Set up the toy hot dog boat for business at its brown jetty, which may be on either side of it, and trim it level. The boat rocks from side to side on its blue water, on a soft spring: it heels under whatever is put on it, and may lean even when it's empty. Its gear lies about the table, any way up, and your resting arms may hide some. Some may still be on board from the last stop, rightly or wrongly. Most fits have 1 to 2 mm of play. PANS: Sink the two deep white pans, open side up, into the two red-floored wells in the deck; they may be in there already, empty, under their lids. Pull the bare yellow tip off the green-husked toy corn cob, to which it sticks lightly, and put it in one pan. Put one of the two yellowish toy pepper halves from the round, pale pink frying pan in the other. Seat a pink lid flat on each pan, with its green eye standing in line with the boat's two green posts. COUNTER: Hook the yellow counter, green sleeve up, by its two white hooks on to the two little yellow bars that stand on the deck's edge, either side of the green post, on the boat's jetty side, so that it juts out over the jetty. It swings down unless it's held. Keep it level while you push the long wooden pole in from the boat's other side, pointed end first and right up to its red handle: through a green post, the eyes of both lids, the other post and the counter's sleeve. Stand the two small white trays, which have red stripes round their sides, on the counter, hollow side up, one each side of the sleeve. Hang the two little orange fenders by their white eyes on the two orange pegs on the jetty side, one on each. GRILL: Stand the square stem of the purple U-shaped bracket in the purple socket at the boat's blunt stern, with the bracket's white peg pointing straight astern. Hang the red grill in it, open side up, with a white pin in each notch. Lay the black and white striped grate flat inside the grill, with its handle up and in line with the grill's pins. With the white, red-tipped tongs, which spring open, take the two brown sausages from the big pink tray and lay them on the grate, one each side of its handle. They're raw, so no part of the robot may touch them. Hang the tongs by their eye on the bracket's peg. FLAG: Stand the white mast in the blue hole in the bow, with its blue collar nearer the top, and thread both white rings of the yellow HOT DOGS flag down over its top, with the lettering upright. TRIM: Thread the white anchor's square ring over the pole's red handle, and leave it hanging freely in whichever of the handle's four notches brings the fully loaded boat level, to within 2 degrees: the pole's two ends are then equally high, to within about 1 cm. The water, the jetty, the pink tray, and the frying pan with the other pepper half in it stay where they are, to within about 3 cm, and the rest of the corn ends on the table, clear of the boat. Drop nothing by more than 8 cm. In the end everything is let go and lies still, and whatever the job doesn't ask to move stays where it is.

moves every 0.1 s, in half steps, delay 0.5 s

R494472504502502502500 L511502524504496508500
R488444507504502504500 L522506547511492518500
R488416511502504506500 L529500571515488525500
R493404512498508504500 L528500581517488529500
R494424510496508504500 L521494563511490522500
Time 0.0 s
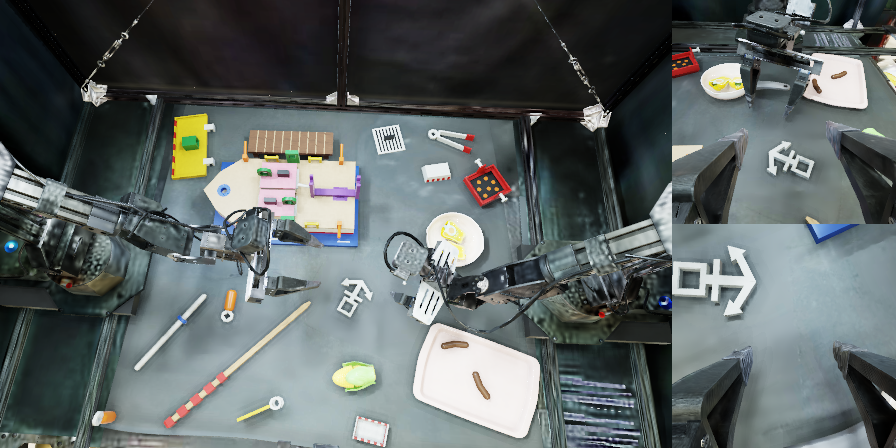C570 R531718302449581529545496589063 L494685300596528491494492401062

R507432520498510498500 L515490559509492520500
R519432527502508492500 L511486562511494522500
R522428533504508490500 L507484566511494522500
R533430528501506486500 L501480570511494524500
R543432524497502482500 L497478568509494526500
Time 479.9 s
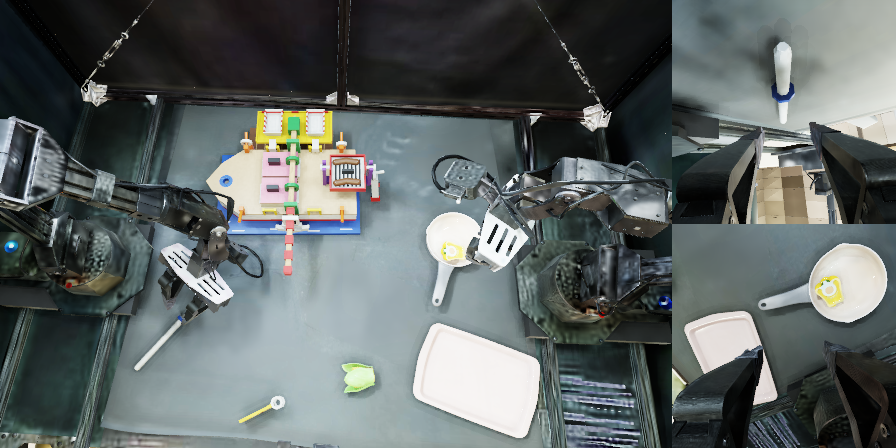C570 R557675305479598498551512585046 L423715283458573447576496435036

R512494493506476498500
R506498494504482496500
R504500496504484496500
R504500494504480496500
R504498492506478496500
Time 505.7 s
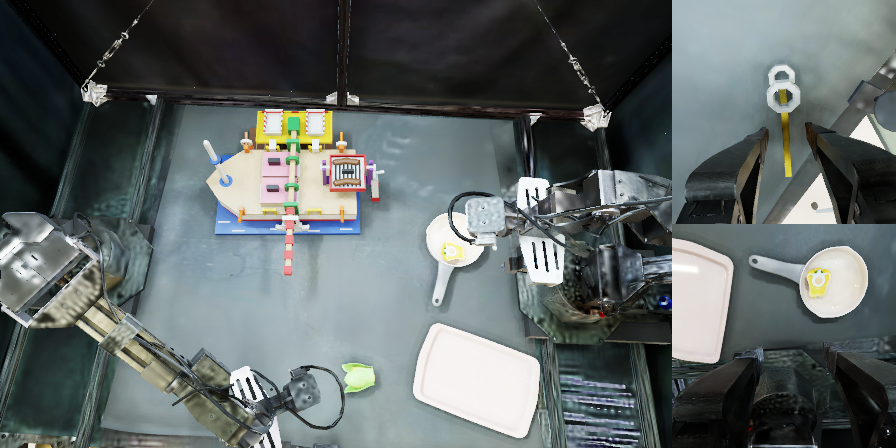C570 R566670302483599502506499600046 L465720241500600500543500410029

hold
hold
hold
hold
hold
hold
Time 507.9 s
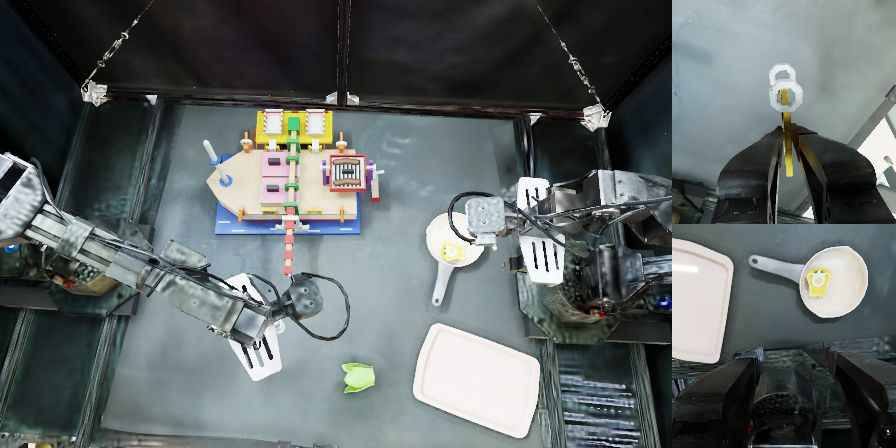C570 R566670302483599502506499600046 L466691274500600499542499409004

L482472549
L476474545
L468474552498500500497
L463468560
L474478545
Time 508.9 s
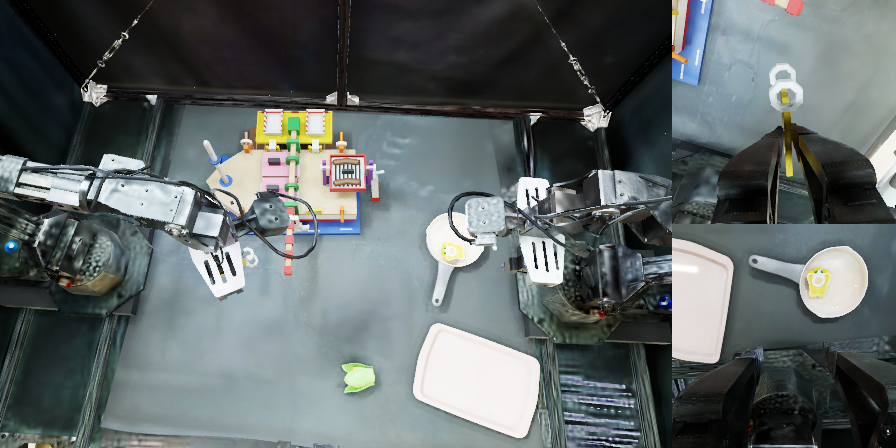C570 R566670302483599502506499600047 L455676299502600499541498409004

L489476557
L489470571500498498497
L496472554
L496472554
L493470560500500496497
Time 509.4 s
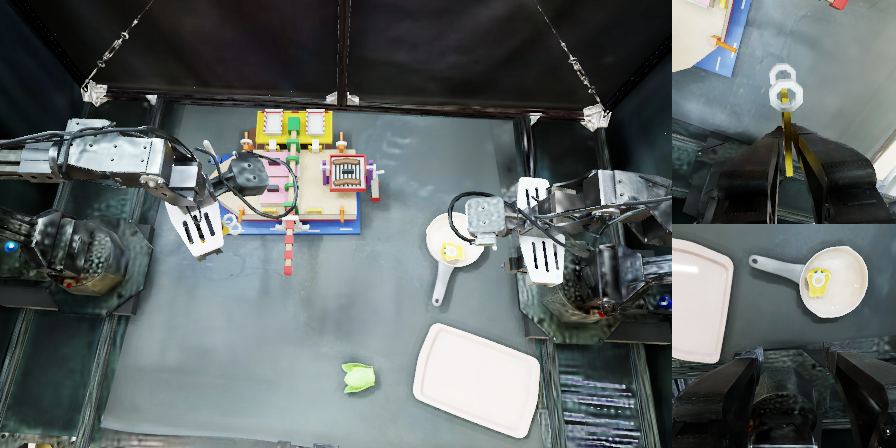C570 R566670302483599502506499600047 L448671311503600499540498409004

L489468575
L495474556
L489476555500500498497
L484480553
L483478555498498500497
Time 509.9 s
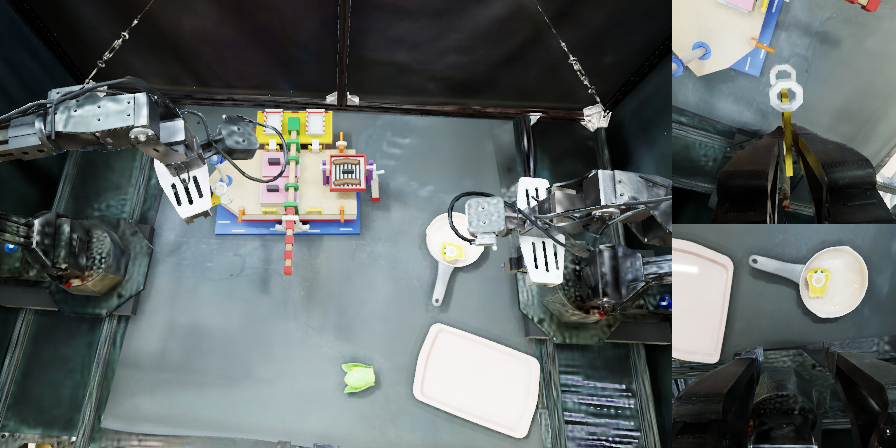C570 R566670302483599502506499600047 L445666324503600499539498408004

L488482547
L492490536
L493496530500500500497
L497498524
L497498522
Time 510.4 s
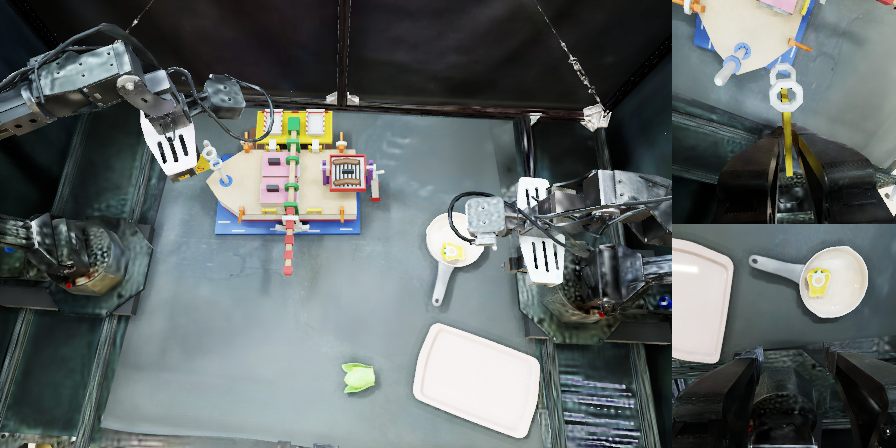C570 R566670302483599502506499600047 L440662337503600500538499408004

L499498520
L499498520
L499498516
L499498516
L503498514
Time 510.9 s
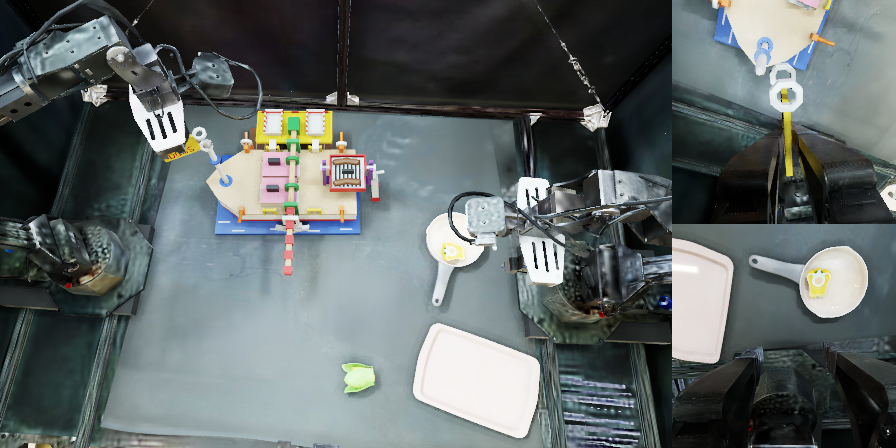C570 R566670302483599502506499600047 L436660344503600500538499407004

L504498508
L506498506
L508498504
L508498504
L508498504
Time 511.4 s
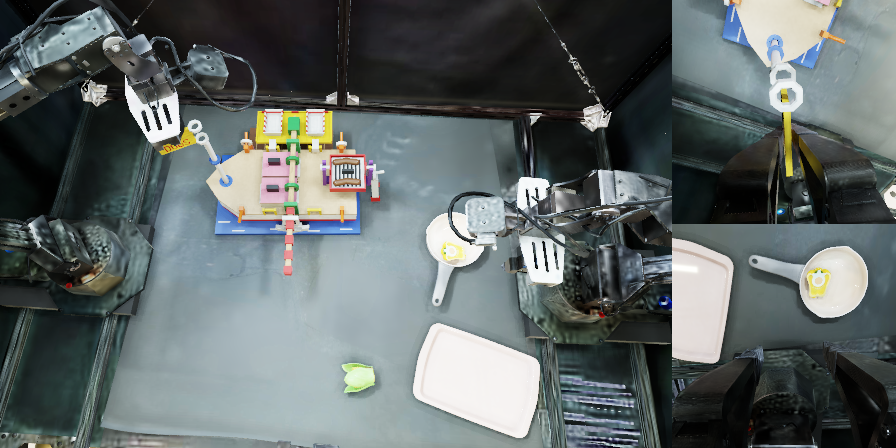C570 R566670302483599502506499600047 L434660347502600500538499408004

L508500504
L506500502
L504500502
hold
hold
hold
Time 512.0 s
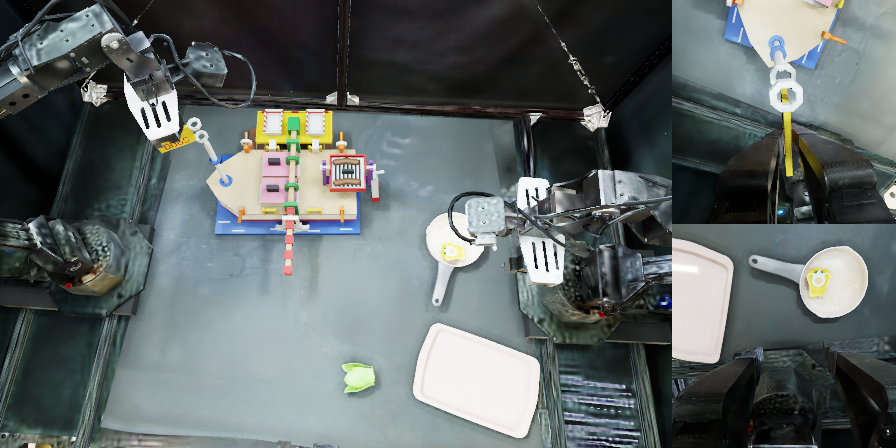C570 R566670302483599502506499600047 L434660348503600500538499408004

hold
L500508498
L502514498498500504497
L502518496498502506497
L500518496498502506497
L498516496
L496514496500500500497
L496512496
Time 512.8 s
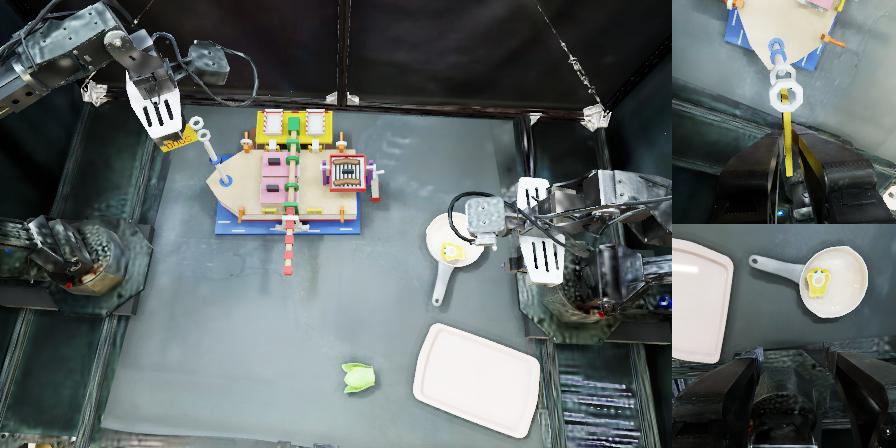C570 R566670302483599502506499600047 L435660348503600500538498408004

L498506494
L498504494
L498502494
L498502496
hold
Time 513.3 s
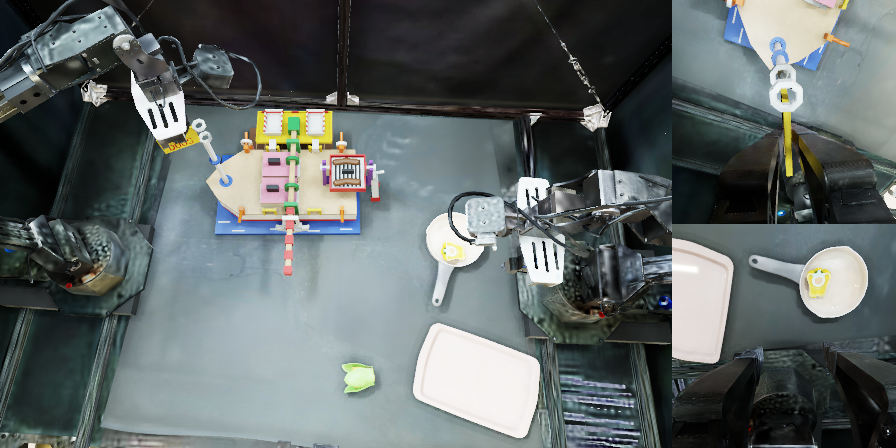C570 R566670302483599502506499600047 L435662349501600499539499408004

hold
hold
hold
L500498498
L500496498
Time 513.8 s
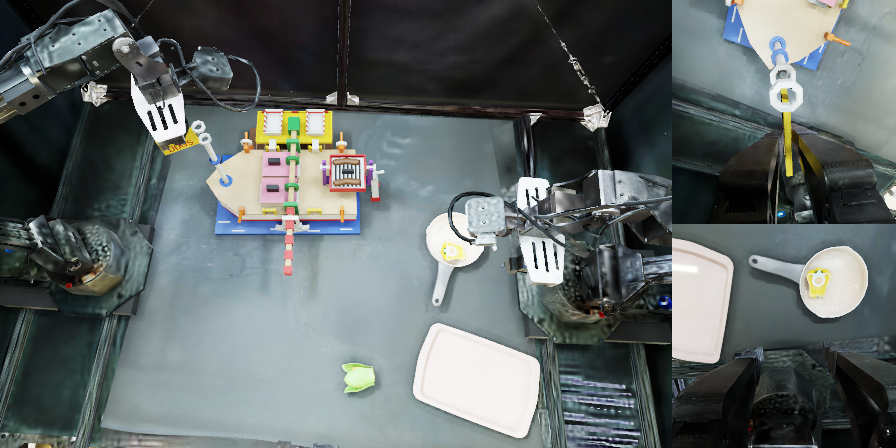C570 R566670302483599502506499600047 L434663348501600499539499408004

L500500496
L498502496
L498506498
L500508500
L500508500
L500510500
L500512500
L502514502
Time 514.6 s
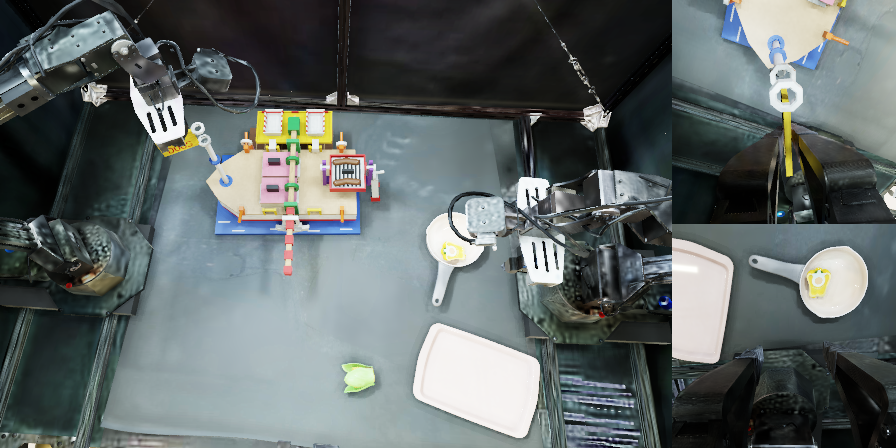C570 R566670302483599502506499600047 L434663348501600499539499408004

L502514502
L500516500
L500514500
L500514502
L500516502
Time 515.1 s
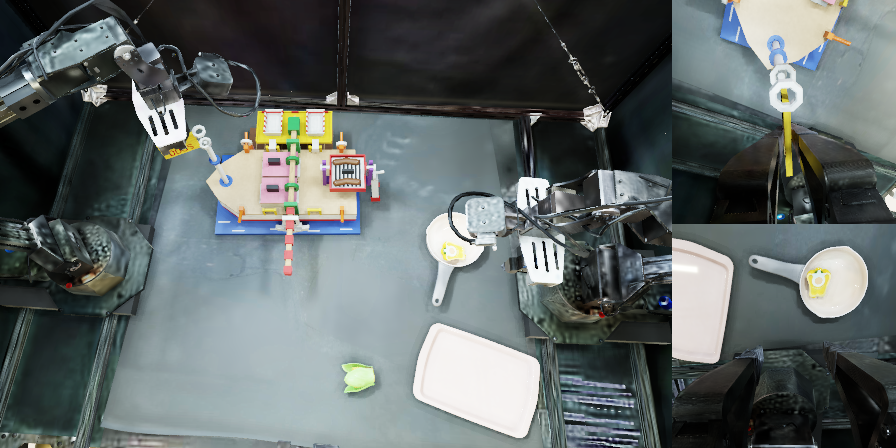C570 R566670302483599502506499600047 L434665348501600499539499408004

L498514502
L500514504
L498516504
L498516504
L498516504
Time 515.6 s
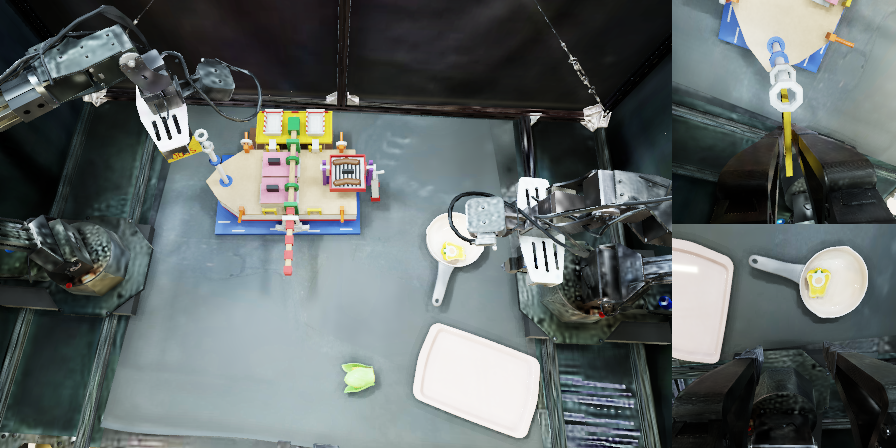C570 R566670302483599502506499600047 L434668348502600499539499408004

L498516504
L498516504
L498516504
L498516504
L498518504
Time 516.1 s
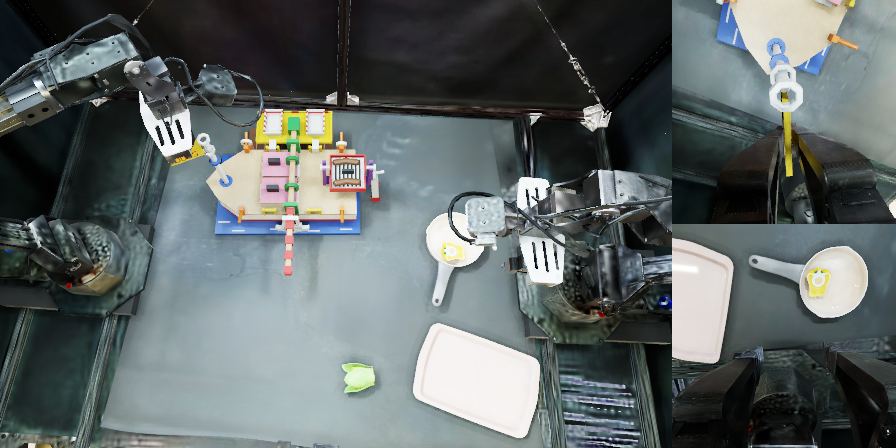C570 R566670302483599502506499600047 L434671348502600499539499408004

L498518504
L498518506
L500518504
L500520504
L498522502
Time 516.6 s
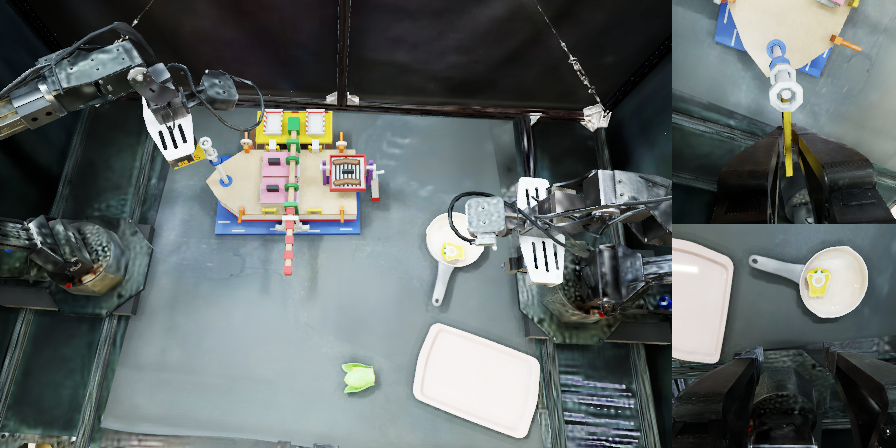C570 R566670302483599502506499600047 L434675348502600499539499408004

L498518502
L498512504
L498506504
L500506504
L500506504
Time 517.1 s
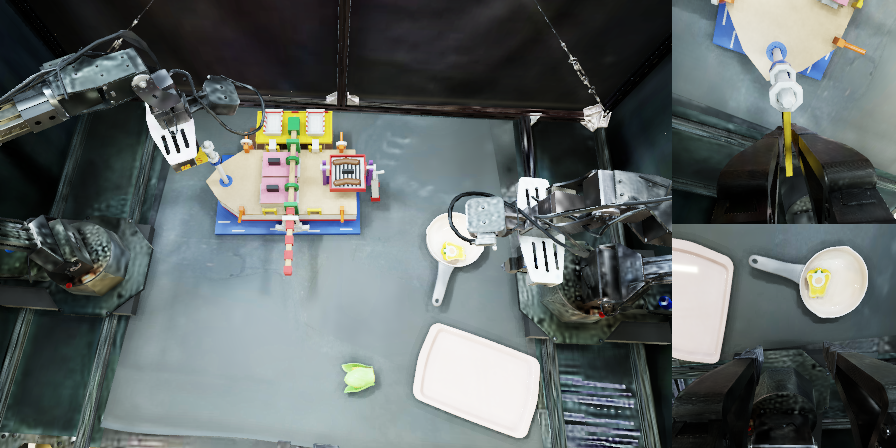C570 R566670302483599502506499600047 L434678348502600500539499408004

L498506504
L500504504
hold
hold
hold
hold
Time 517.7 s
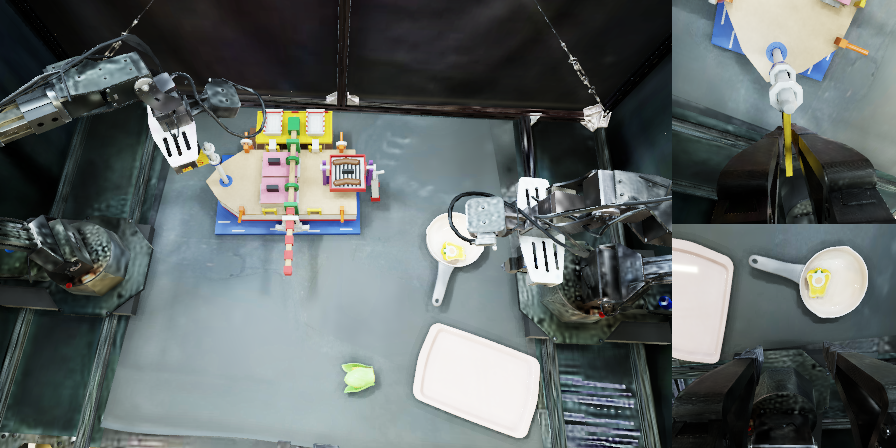C570 R566670302483599502506499600047 L434679348502600499539499408004

L498502500498500500525
L498502500498500500525
L498500500500500500518
hold
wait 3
L502478502
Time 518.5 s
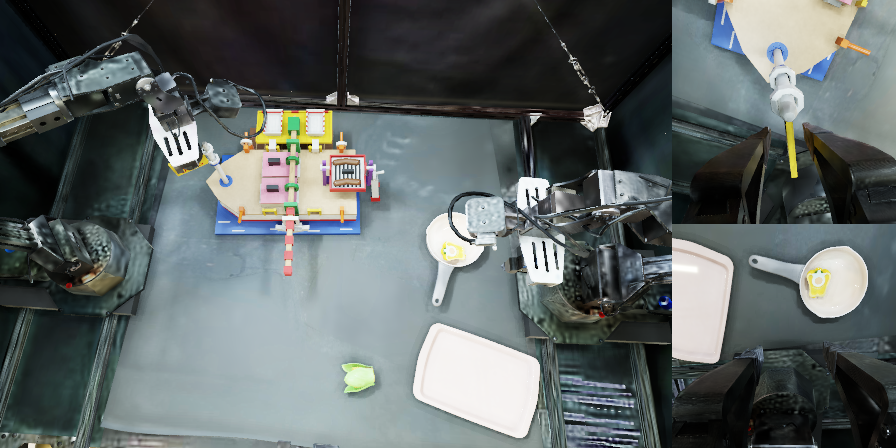C570 R566670302483599502506499600047 L434680348502600499538498408026

L504460502504500496500
L504444502502500496500
L502438500
L500418498
L500398500
L502424500
L502462500
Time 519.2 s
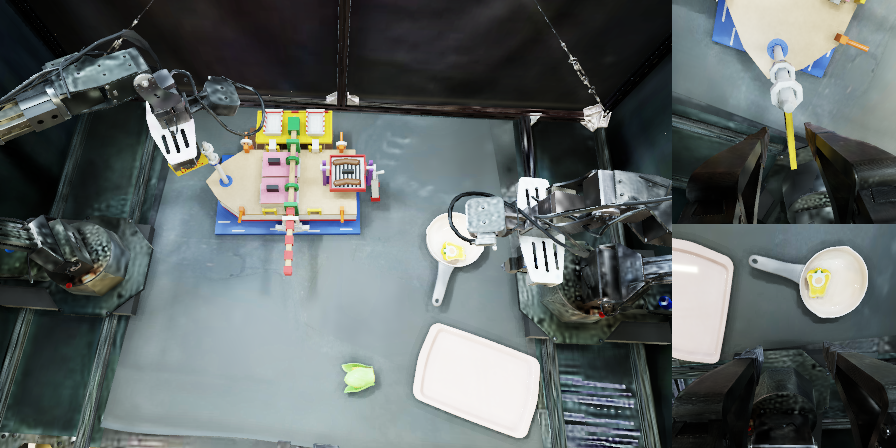C570 R566670302483599502506499600047 L434677348501600499538499408028

L504484502
L504490502
L504490502
L504490502
L502492500
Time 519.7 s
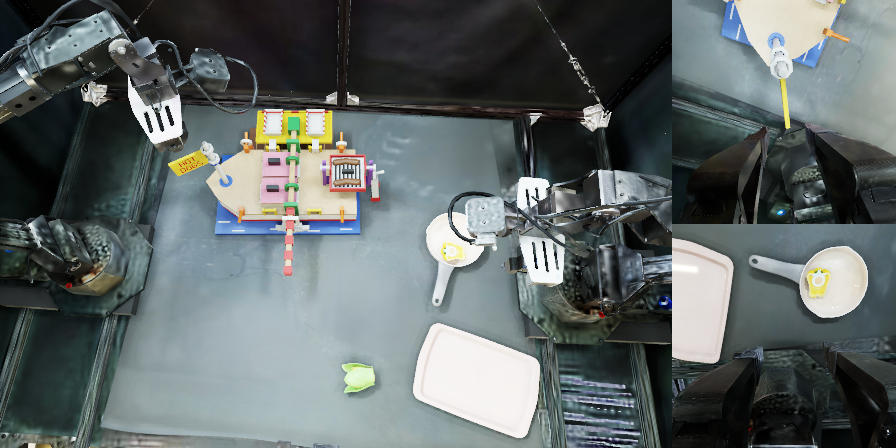C570 R566670302483599502506499600047 L433662348501600499538498408028

L502496500
hold
hold
hold
hold
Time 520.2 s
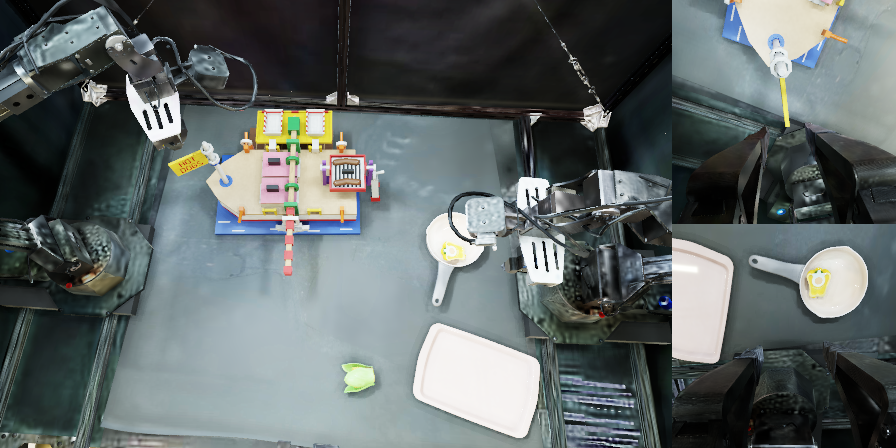C570 R566670302483599502506499600047 L434661348502600499538498408028

hold
L505506472502508500500
L505514442502516498500
L505518444500516500500
L501520438500520500500
L497524430502520498500
L498526420502524496500
L494526416502528496500
L488528420502528496500
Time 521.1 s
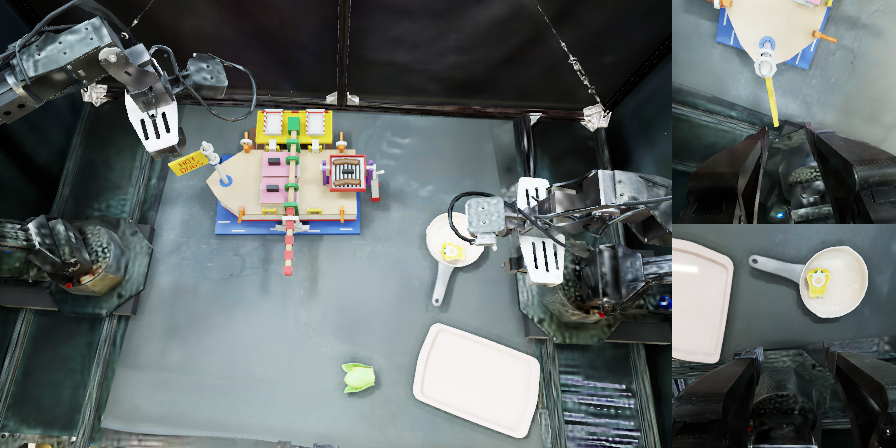C570 R566670302483599502506499600047 L435661343504600501533499406028

L487528425502526496500
L490522450502518498500
L488522463500514498500
L485524469500512500500
L484524467500514500500
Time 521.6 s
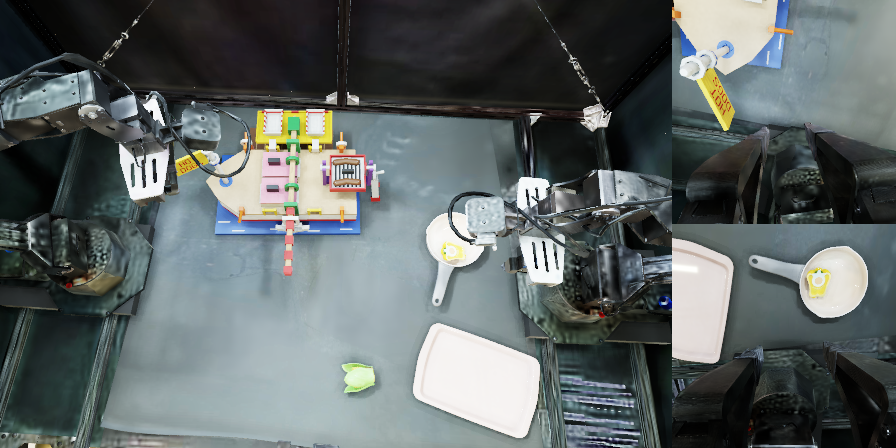C570 R566670302483599502506499600047 L435664327510600501517500402028

L487522469500512502500
L489522474500510502500
L489522480500508504500
L491520484500506502500
L491518484500506504500
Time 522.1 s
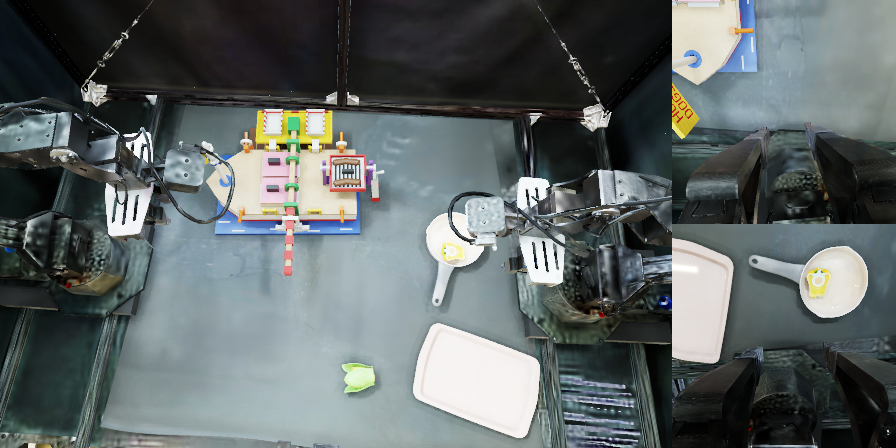C570 R566670302483599502506499600047 L432666316515599500504500400028

L491518484502506504500
L491518484502506504500
L494518490500506504500
L496514496
L498514500
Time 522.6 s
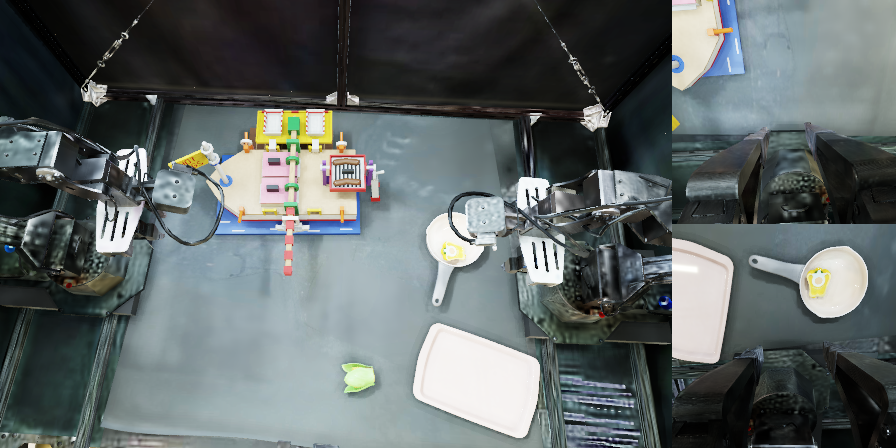C570 R566670302483599502506499600047 L431668311517599499498499400028

L498514500
L496514500
L496514500
L498512502
L500508500
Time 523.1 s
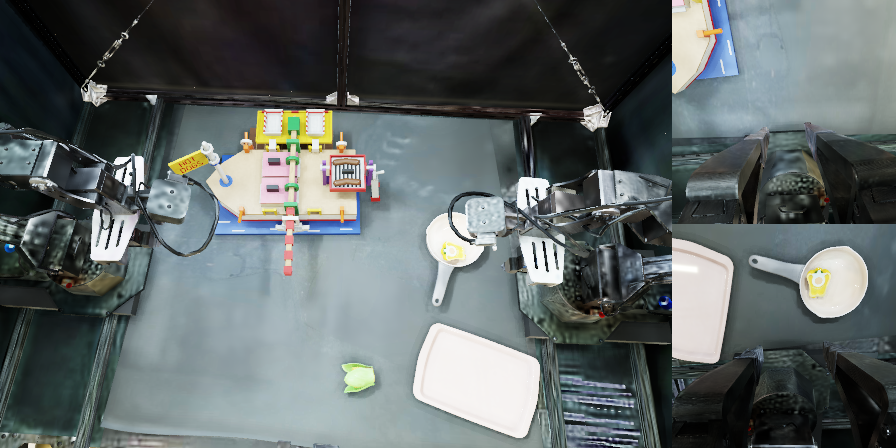C570 R566670302483599502506499600047 L430669309518598498495499400028

L500504500
hold
hold
hold
hold
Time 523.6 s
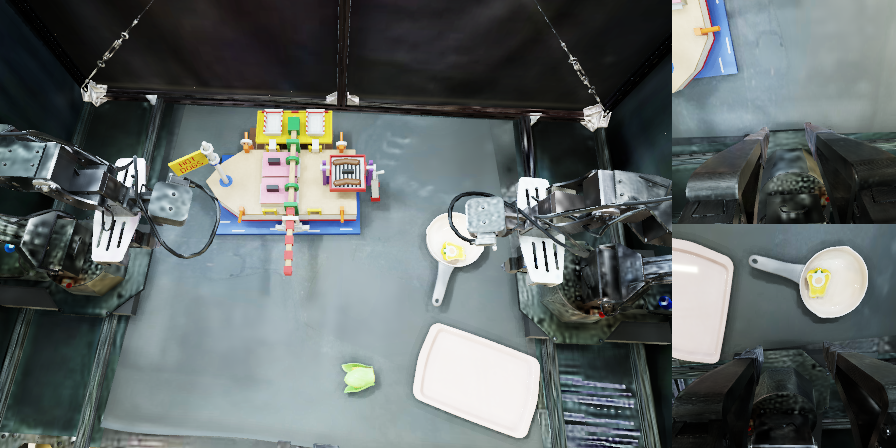C570 R566670302483599502506499600047 L429670309516599498494499400028

hold
hold
hold
hold
hold
